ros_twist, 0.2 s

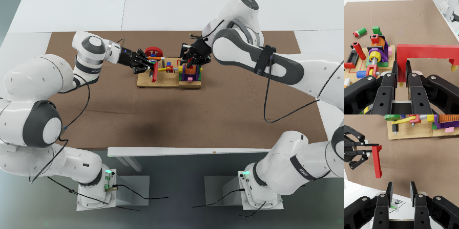R 389 -38 327, 4 52 -86, -7 -85 -52, 32. L 451 112 229, -5 -87 -49, -100 6 -1, 14. Camera -179 1 1049, 42 2 -91, 0 -100 -2

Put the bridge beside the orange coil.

right_twist: {linear: {x: 0.023, y: 0.134, z: 0.010}, angular: {x: -0.01, y: 0.02, z: 0.01}}
right_gripper: {position: 0.032}
left_twist: {linear: {x: 0.001, y: 0.000, z: 0.002}, angular: {x: 0.00, y: 0.00, z: 0.00}}
left_gripper: {position: 0.000}
